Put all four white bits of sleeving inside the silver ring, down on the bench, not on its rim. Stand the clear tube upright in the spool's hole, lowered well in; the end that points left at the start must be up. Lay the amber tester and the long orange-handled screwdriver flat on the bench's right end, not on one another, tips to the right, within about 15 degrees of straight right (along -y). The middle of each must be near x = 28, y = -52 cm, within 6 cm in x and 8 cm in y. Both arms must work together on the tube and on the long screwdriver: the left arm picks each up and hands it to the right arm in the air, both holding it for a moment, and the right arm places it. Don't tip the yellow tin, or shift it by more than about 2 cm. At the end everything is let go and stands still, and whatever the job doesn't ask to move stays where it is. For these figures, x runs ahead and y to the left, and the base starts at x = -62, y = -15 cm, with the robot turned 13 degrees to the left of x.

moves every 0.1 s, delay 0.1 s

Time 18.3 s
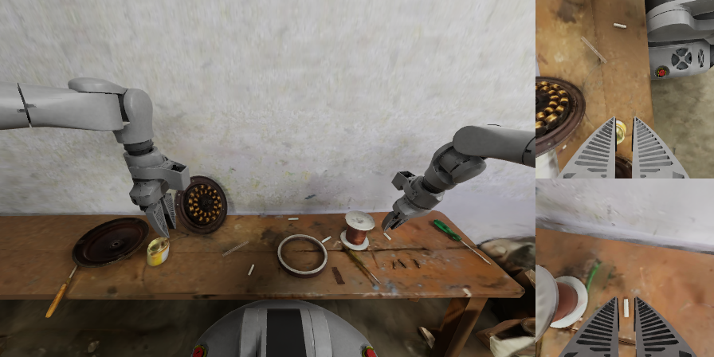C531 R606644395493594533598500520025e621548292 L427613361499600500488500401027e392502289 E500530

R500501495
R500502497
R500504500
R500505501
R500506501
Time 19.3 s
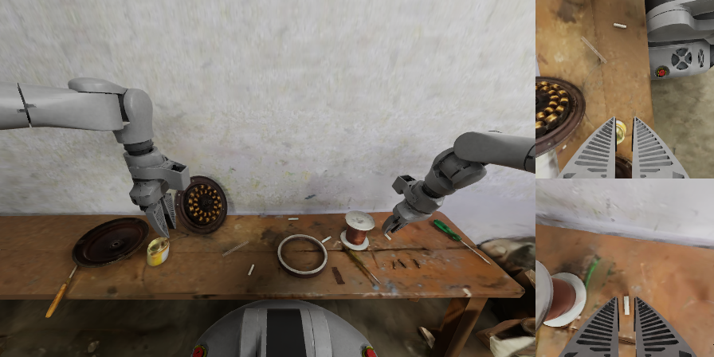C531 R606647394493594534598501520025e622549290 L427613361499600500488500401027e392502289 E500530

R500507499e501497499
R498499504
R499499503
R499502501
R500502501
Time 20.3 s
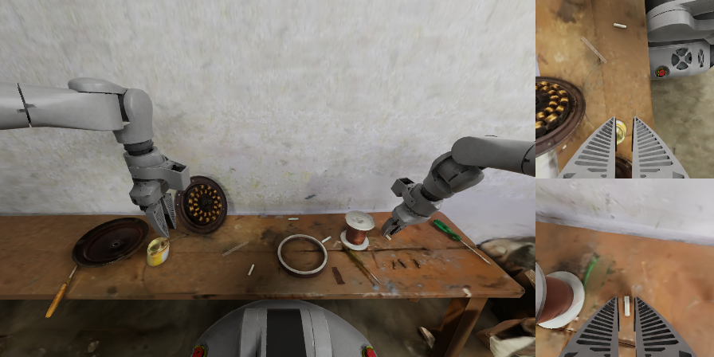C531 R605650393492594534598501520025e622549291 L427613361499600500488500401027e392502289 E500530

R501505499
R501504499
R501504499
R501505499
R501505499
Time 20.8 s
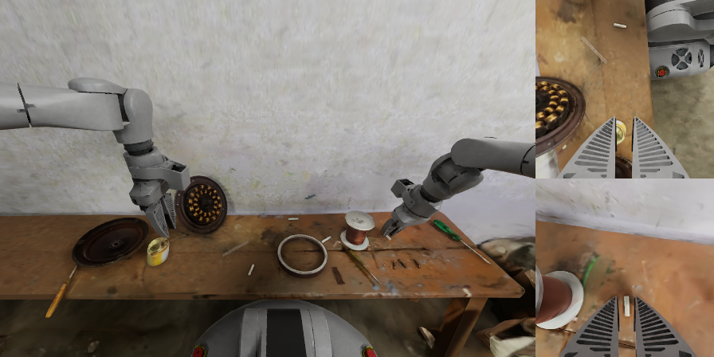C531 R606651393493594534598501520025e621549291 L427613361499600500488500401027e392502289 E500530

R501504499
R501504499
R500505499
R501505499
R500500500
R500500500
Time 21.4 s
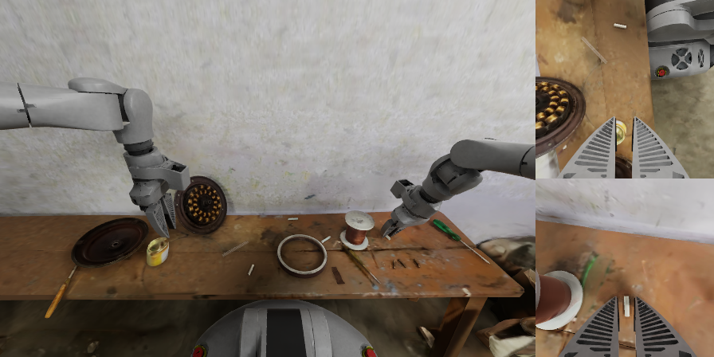C531 R605651394492594534598501520025e621549291 L427613362499600500488500401027e392502289 E500530

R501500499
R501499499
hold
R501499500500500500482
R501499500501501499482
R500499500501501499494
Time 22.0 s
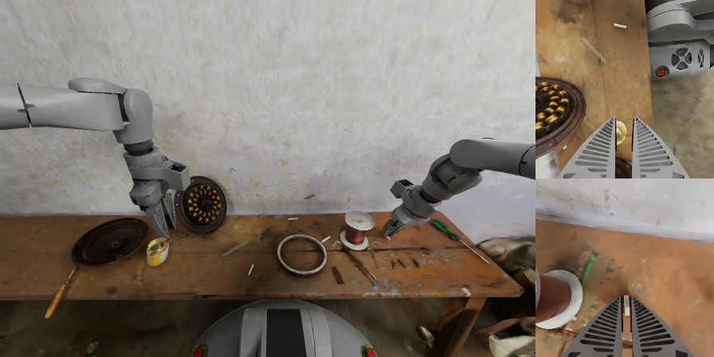C531 R606651393493594533598500520010e621549291 L427613361499600500488500401027e392502289 E500530

R499500501
R500495501
R500490501
R500472501
R500456501500500500508
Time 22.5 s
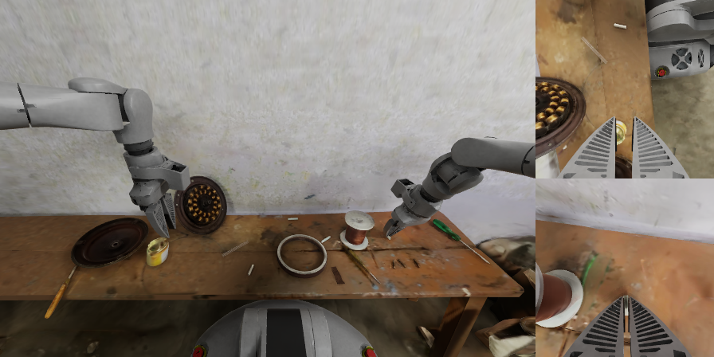C531 R606649393493594533598500519006e622548290 L427613361499600500488500401027e392502289 E500530

R501467503
R501486503
R500497501
R500498500
R500498500
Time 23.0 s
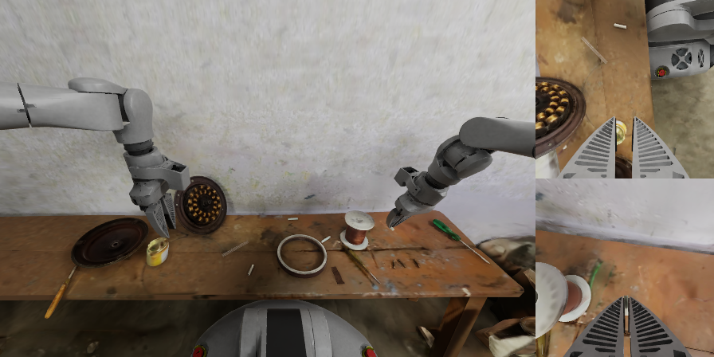C531 R606640393493594533598500520006e622545291 L427613361499600500488500401027e392502289 E500530

hold
hold
R496499504501499500500e500500501
R484498513503495501500e497499504
R466496526507489502500e494498509
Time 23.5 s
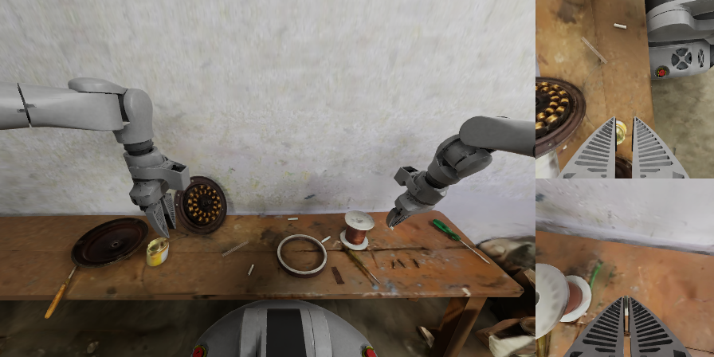C531 R604639395493594534598500521006e622544291 L427613361499600500488500401027e392502289 E500530

R448495534509483502500e491497513
R430491537511476502500e488495517
R413487533512470502500e486493519
R399486519510464503500e484490521
R393488499508458501500e482488522
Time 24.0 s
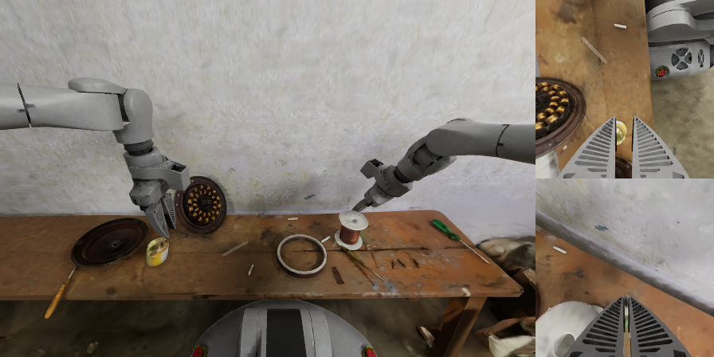C531 R569635410471586542579496561006e617542299 L427613361499600500488500401027e392502289 E500530

R399493478506454498500e482486521
R410500456502452496500e482485519
R430506441499453494500e483484518
R454511432497455491500e484484515
R478513432496460489500e486485512
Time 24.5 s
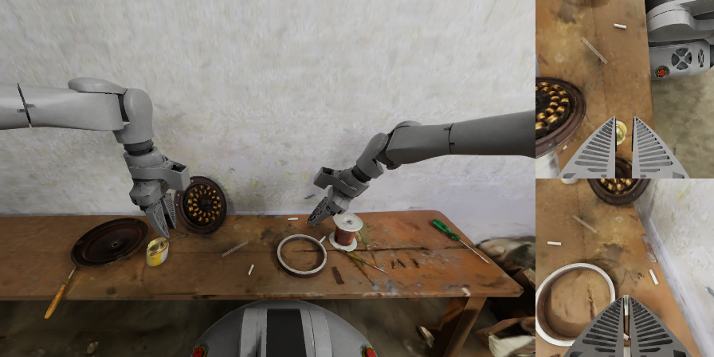C531 R533637391455588515518492598006e609536307 L427613361499600500488500401027e392502289 E500530

R495513440495466489500e489486510
R505511454495475491500e491489507
R507506473497485494500e495493504
R505503489499493497500e498497501
R502502496
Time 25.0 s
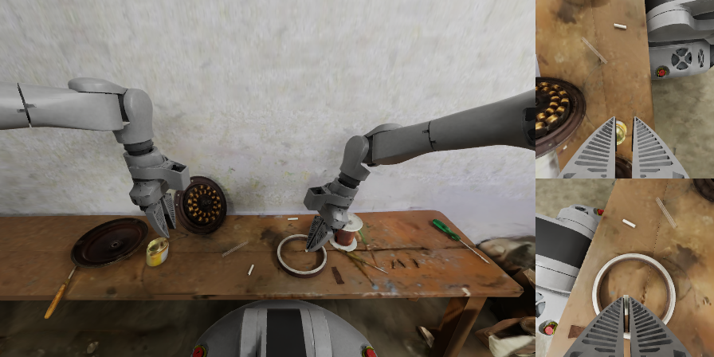C531 R530641369466594491473500596006e605531311 L427613361499600500488500401027e392502289 E500530

R502503497
R503503498
R503503498
R503503498
R502502498
R502501499
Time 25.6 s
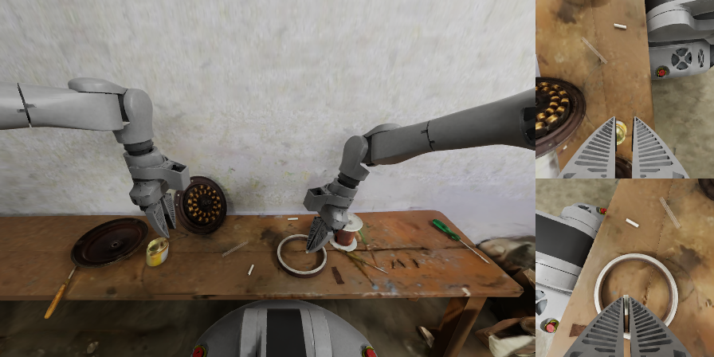C531 R531642368467594490472500596006e604531311 L427613361499600500488500401027e392502289 E500530

hold
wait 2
R499515501
R497529502
R497526500
R498515498
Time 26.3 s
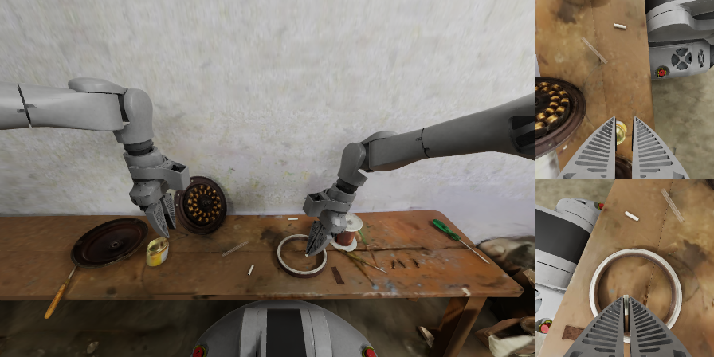C531 R531647369467594490471500596006e603534312 L427613361499600500488500401027e392502289 E500530

R499506499500500500519
R499503500500501500519
R499497500500501500512
R499492499
R499476500
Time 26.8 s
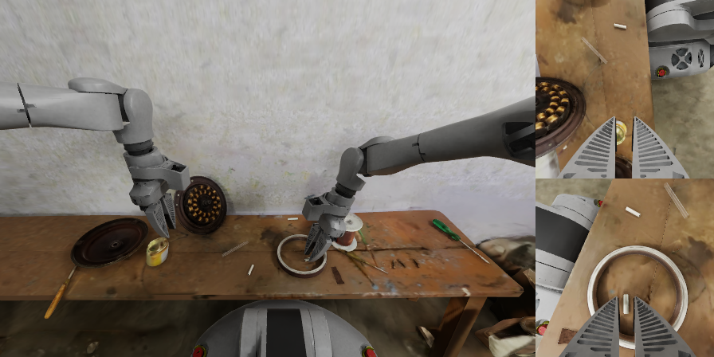C531 R530649369468594490472500596023e603534312 L427613361499600500488500401027e392502289 E500530

R499464500
R499454502
R498450503
R497467504
R497486503
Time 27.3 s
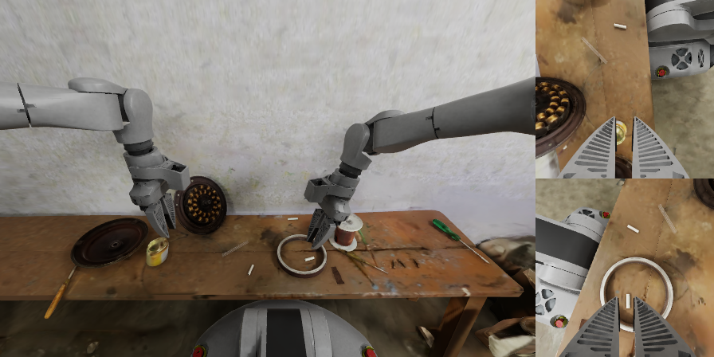C531 R531633368468594490472501596023e605526311 L427613361499600500488500401027e392502289 E500530

R498496500
R498497500
R497497500
R497497500
R498497501
R498498501
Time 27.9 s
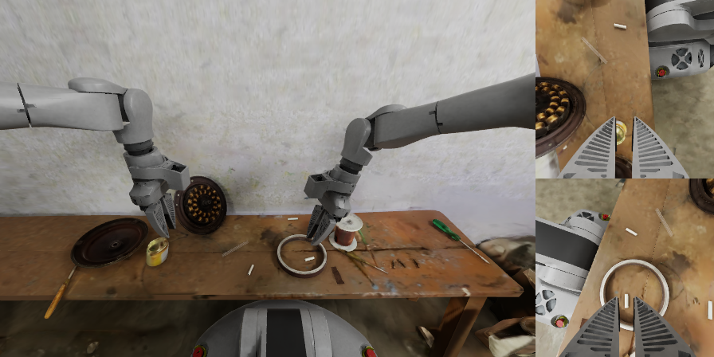C531 R531631368468594490472501596023e605525311 L427613361499600500488500401027e392502289 E500530

hold
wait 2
R505505507502497498500e497502502
R519517524506491492500e487507509
R534531539510483485500e474514516
R542537543510479480500e466520519
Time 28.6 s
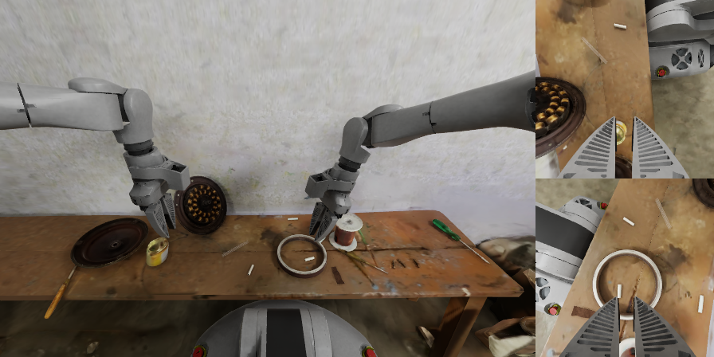C531 R536634376475597494464497593023e602526312 L427613361499600500488500401027e392502289 E500530

R541534536507480479500e466521517
R528524521503486485500e475517511
R512513506501494493500e488509505
R506507500
R504504499
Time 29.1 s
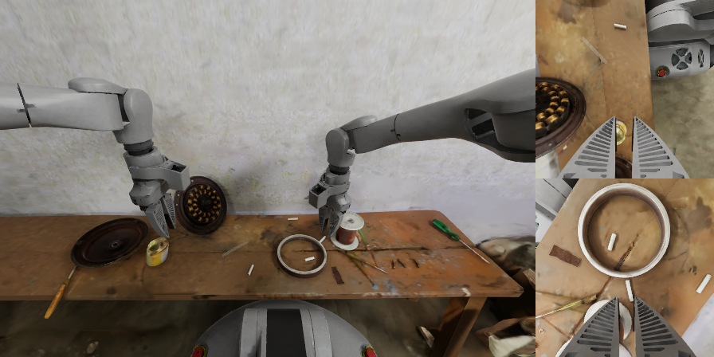C531 R549643389499600500443499582023e591532318 L427613361499600500488500401027e392502289 E500530

R503504499
R503504499
R503503499
R503502500
R502501500
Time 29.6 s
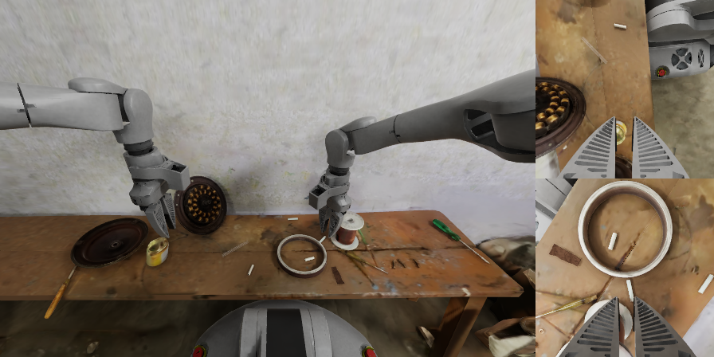C531 R549644389500600500443499582023e591533318 L427613361499600500488500401027e392502289 E500530

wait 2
R499501500500498500500
R497502499500495500500
R495502499500494500500
R494501499499494500500
R493501499499495501500
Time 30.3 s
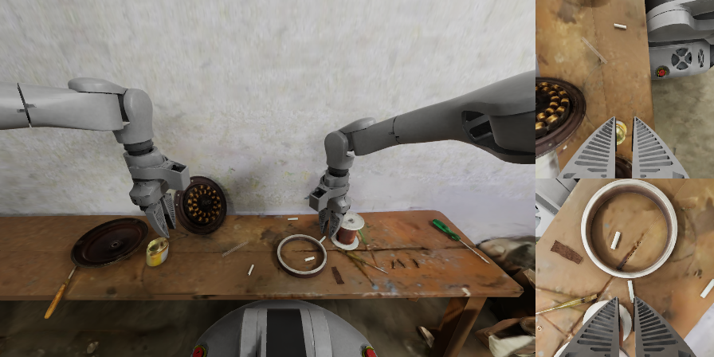C531 R549645389500600500439500579023e591533318 L427613361499600500488500401027e392502289 E500530

R493501498500495501500e494493503
R492500499500494500500e494491503
R488495502501493501500
R488496501500494501500
R493498500500495500500
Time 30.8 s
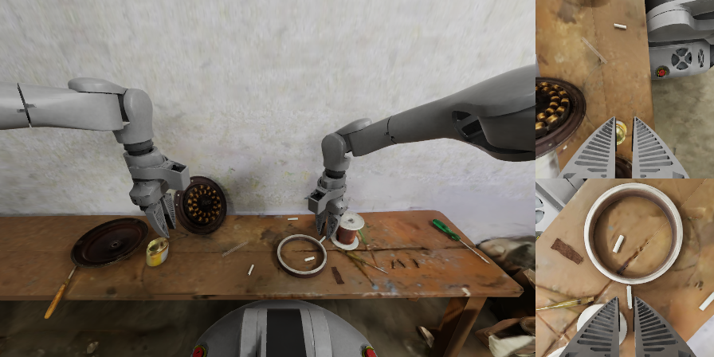C531 R547646388500600500432500573023e588532319 L427613361499600500488500401027e392502289 E500530

R495501500500497500500
R497504499
R497505499
R497505499e496497501
R497505499e496496502
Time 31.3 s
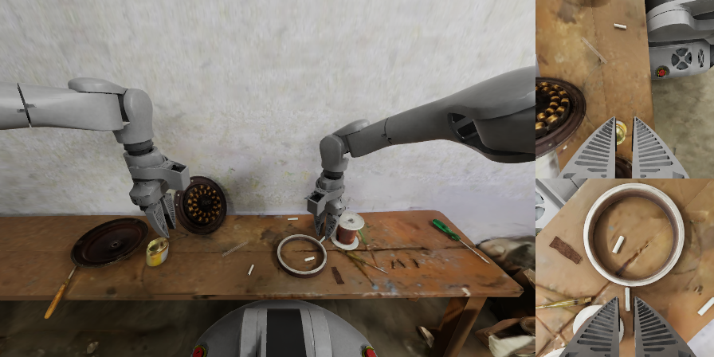C531 R547649388501600500429501571023e587533320 L427613361499600500488500401027e392502289 E500530

R494501502
R494501502
R496503500
R496504498
R497503498
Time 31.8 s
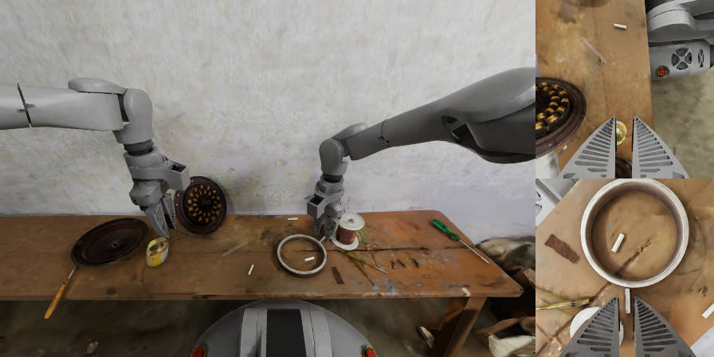C531 R546650388500600500429500571023e586533320 L427613361499600500488500401027e392502289 E500530

R497503499
R497504499
R497503499
R497502499
R497502500
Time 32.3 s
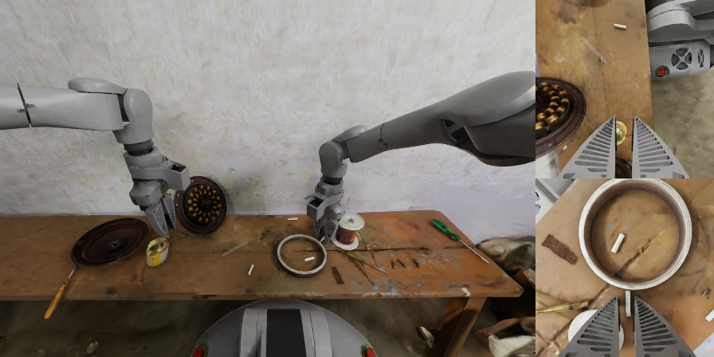C531 R546651388500600500429500571023e586534320 L427613361499600500488500401027e392502289 E500530

R497502500
R497502499
R497501499
R497502499e497496501
R497502499e497496501
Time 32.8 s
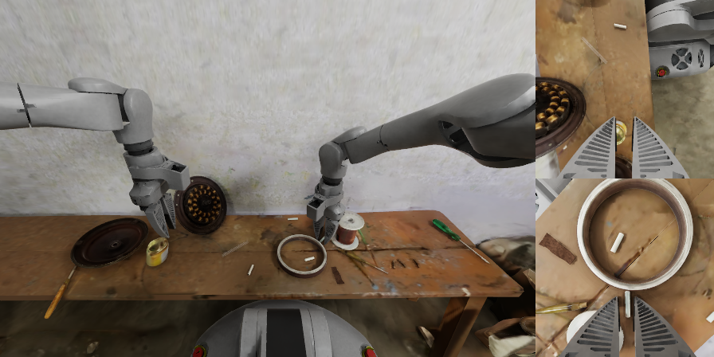C531 R546652388500600500429500571023e585534320 L427613361499600500488500401027e392502289 E500530

R500500500
hold
R499499500
R499498499
hold
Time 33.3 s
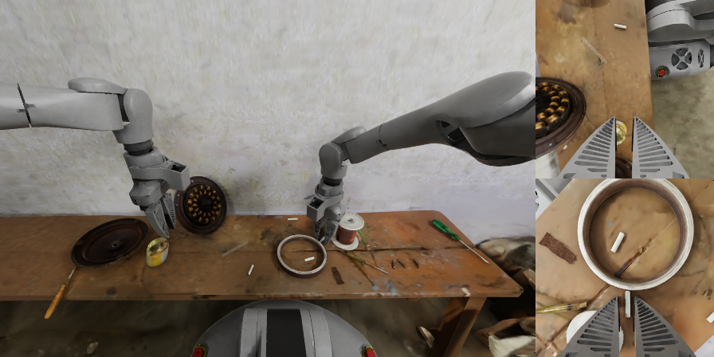C531 R546652389500600500429500570023e585533320 L427613362499600500488500401027e392502289 E500530

R499499499500500500484
R499499500500501500483
R499498500500500501493
R498498500
R498494500
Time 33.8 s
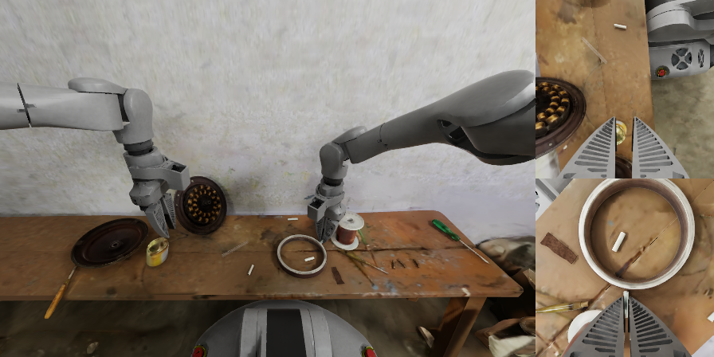C531 R546652388500600500429500571006e585532320 L427613362499600500488500401027e392502289 E500530

R498490500
R499473500
R500459500
R500469503
R499487504
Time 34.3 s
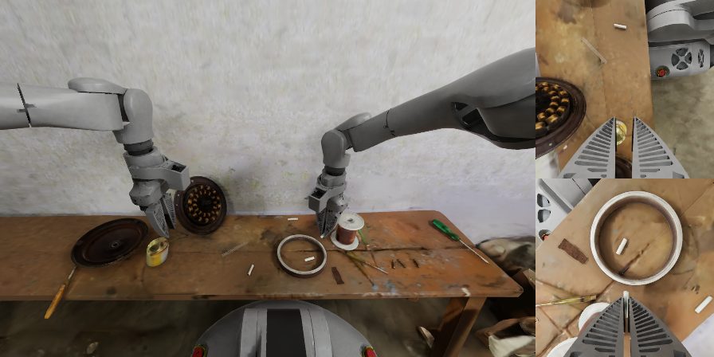C531 R547642388500600500429500570006e587527320 L427613362499600500488500401027e392502289 E500530

R497497501
R497498500
R497498501
R497499501
hold
hold
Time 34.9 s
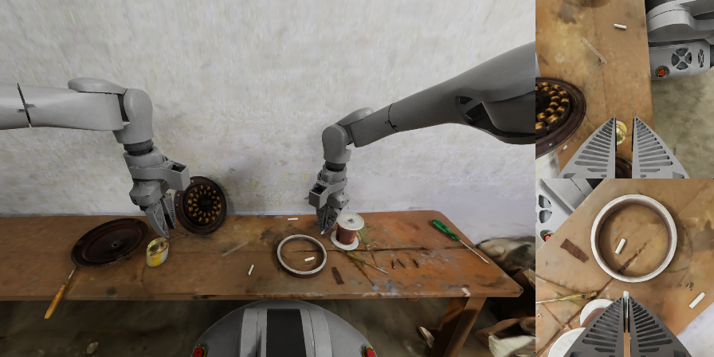C531 R546640388500600500429500570006e588525320 L427613362499600500488500401027e392502289 E500530

hold
R494501499500502500500e497501501
R481502495500504500500e494499503
R467505487500506501500e489497504
R460507482499507501500e487496504
R462506480500507500500e486496504
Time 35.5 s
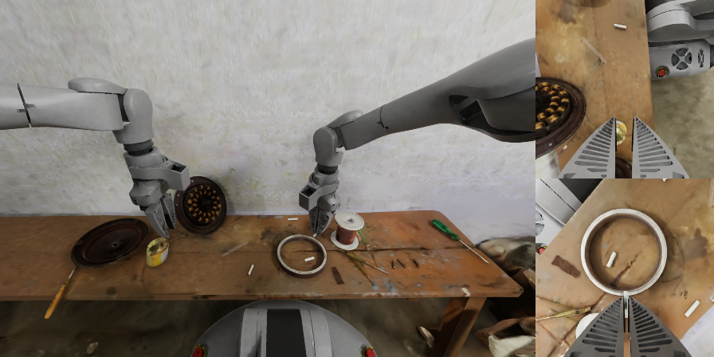C531 R538641385499600500435499576006e585525320 L427613362499600500488500401027e392502289 E500530

R469505481500506499500e487496504
R482504485500504498500e491497502
R492501494e496498501
R497500499
R498500501
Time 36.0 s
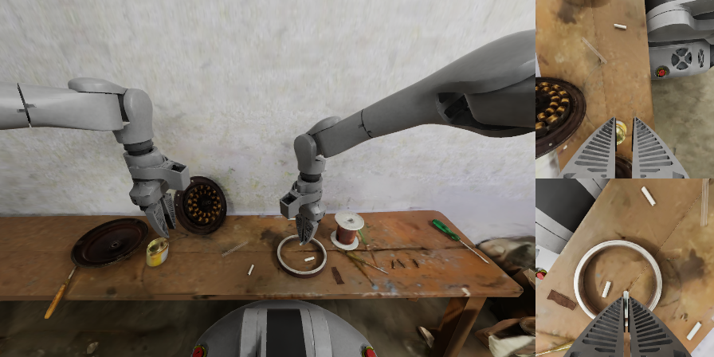C531 R528643379500600500441500581006e581524322 L427613362499600500488500401027e392502289 E500530

R498500501
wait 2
R498515501
R498527501
R501524499
R502516498
R503511498
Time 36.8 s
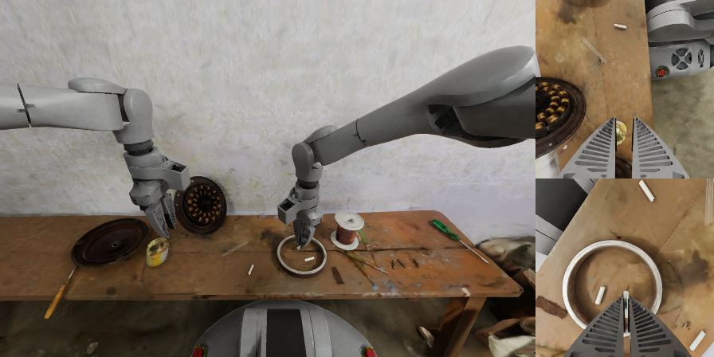C531 R526648379500600500441499581006e579527322 L427613362499600500488500401027e392502289 E500530

R503508498499500500519
R504506499500500500519
R504499499500500499512
R505494498
R505479499
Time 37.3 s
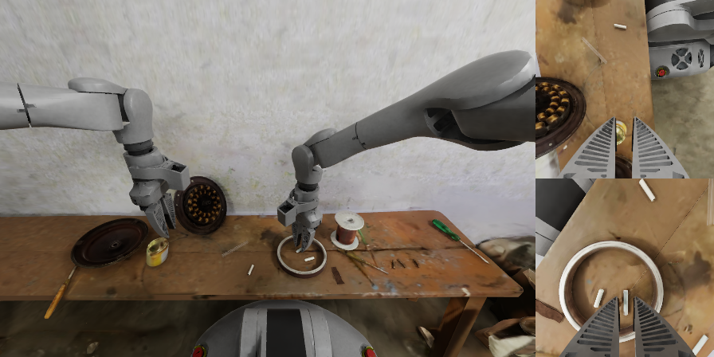C531 R525649379499600501441499581023e579528322 L427613362499600500489500401027e392502289 E500530

R504467499
R503476501
R502490502
R502499499
R502500498
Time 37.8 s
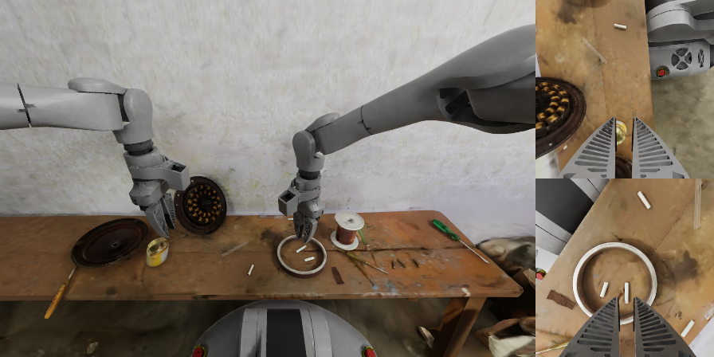C531 R526640379500600501441499581023e581522322 L427613362499600500489500401027e392502289 E500530

R502501498
R502501499
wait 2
R493501503499502503500e501506501
R473501512499508511500e501518501
R452501524499517520500e501534501
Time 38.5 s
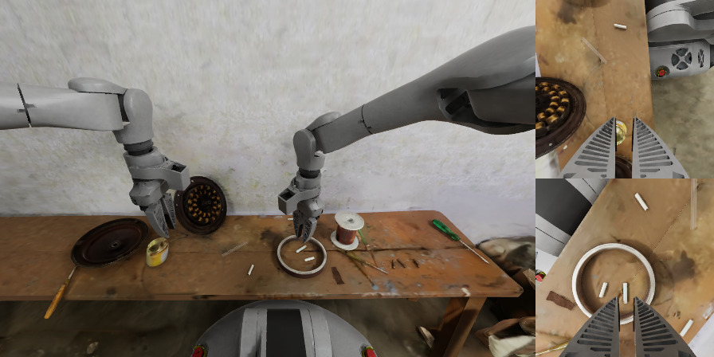C531 R524640381496600500443498582023e581524321 L427613362499600500489500401027e392502289 E500530

R448501538497527527500e502548499
R463503549495535530500e503556495
R490508557493539530500e505559490
R519516557491541527500e505556487
R541525549490539522500e505549485
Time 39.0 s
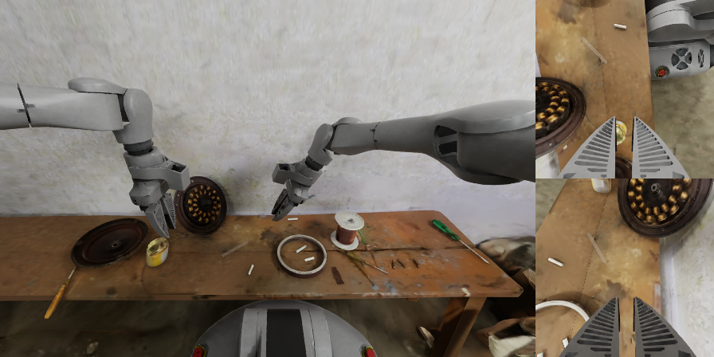C531 R504635405450586511498486599023e582545320 L427613362499600500489500401027e392502289 E500530

R549529535490532516500e504539486
R539526518493521509500e503525490
R518516505497509503500e503512495
R505508499
R500503500
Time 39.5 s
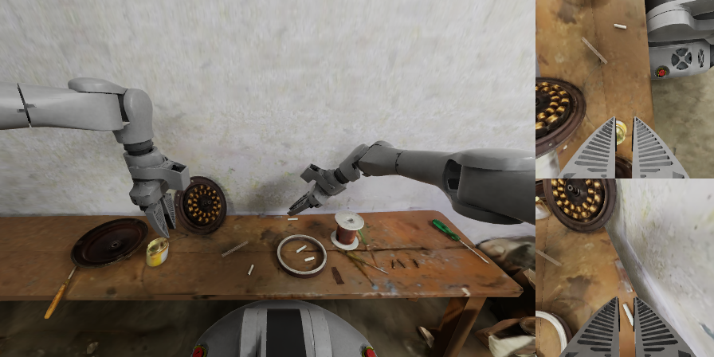C531 R519642417440577524537500593023e584559315 L427613362499600500489500401027e392502289 E500530

R500503500
R500503500
R499502500
hold
hold
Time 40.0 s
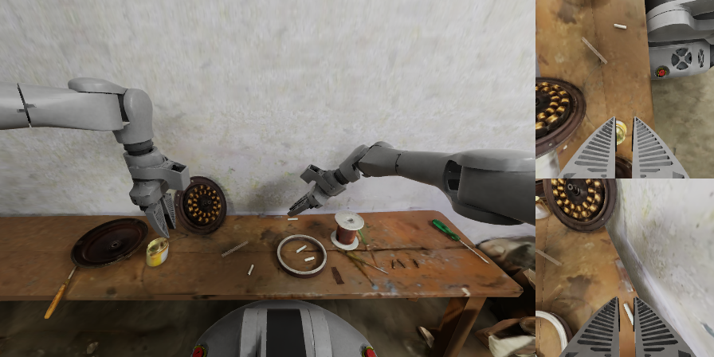C531 R519643417440577524537500593023e584559315 L427613362499600500489500401027e392502289 E500530

hold
R500503501
R499505501
R498506500
R498505499500501500500
R498505499
R498506499
